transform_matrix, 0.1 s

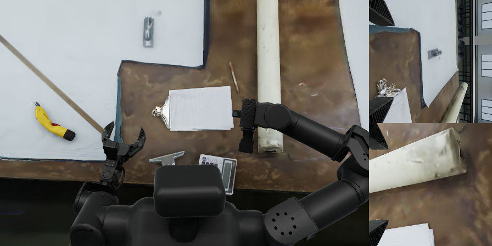R 417 -249 126, 31 -30 -90, 19 95 -26, 107. L 367 229 139, 95 -14 -29, -15 -99 -1, 108. Camera 16 -5 1255, 30 2 -95, 5 -100 -1
right matrix: -0.934 0.186 0.306 0.417 0.089 0.949 -0.303 -0.249 -0.347 -0.256 -0.902 0.126; gripper: 0.107
left matrix: 0.283 -0.146 0.948 0.367 -0.049 -0.989 -0.137 0.229 0.958 -0.007 -0.287 0.139; gripper: 0.108

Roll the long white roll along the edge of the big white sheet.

right matrix: -0.925 0.031 0.379 0.441 -0.132 0.909 -0.396 -0.278 -0.357 -0.416 -0.836 0.120; gripper: 0.108
